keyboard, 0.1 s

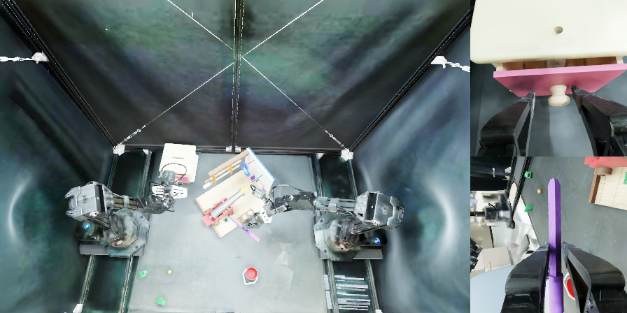R 65 1085 218, -83 46 -33, 33 86 39, 13. L -257 1188 447, 5 64 77, 100 1 -7, 40. Camera 1248, 2 90 44, 100 -2 0

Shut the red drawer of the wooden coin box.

R> x13 L> w2
